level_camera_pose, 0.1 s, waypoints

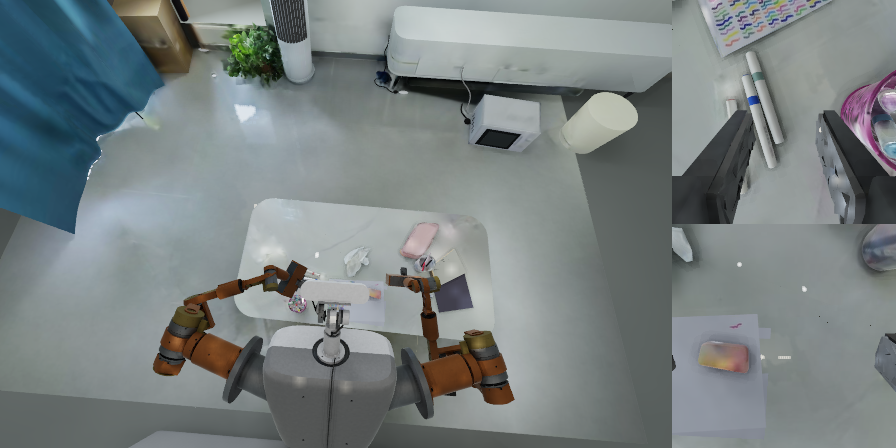R 309 1356 223, 2 96 27, 100 0 -8, 84. L -151 1420 202, 40 91 -9, -47 12 -88, 24. Camera 1591, 1 94 34, 100 -1 0
R577839306502596527600500492084 L462855301540591491453512412024

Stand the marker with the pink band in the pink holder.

R576840305502596527600501492084 L470856309521598500457509410023
